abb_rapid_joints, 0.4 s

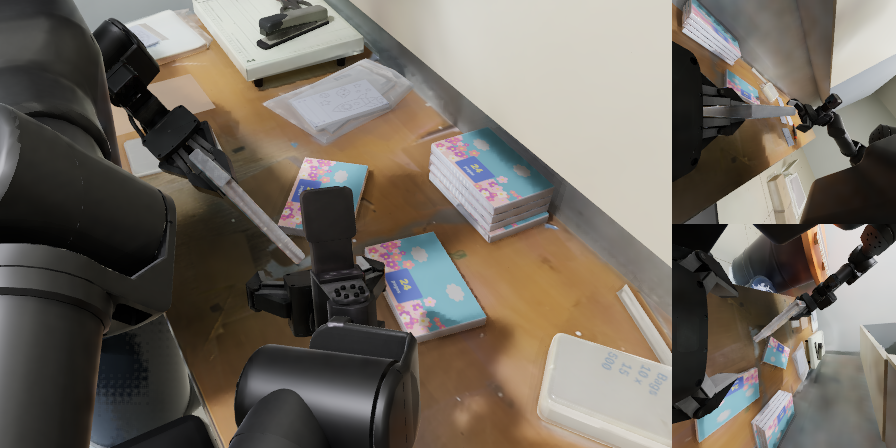R joints 47 -60 -18 -149 -34 22 37, 231 -116 158, 20 86 -47, 97 -24 -3, 107. L joints 52 79 -2 -129 4 -30 -5, 205 109 137, 29 -93 -22, -88 -17 -45, 18. Camera 13 -600 727, 34 65 -68, 89 -46 0
T_ROB_R: MoveAbsJ [47.3,-59.7,-17.8,-148.8,-34.0,21.7,36.9], vmax, fine, tool0;
T_ROB_R: g_MoveTo 106.6;
T_ROB_L: MoveAbsJ [51.9,79.4,-1.6,-129.4,4.3,-29.5,-5.2], vmax, fine, tool0;
T_ROB_L: g_MoveTo 17.7;

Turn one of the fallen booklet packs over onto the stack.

T_ROB_R: MoveAbsJ [13.8,-64.6,7.8,-139.5,-38.0,20.6,43.0], vmax, fine, tool0;
T_ROB_L: MoveAbsJ [19.8,68.9,-17.7,-132.4,27.0,-7.9,-33.8], vmax, fine, tool0;
T_ROB_L: g_MoveTo 0.0;
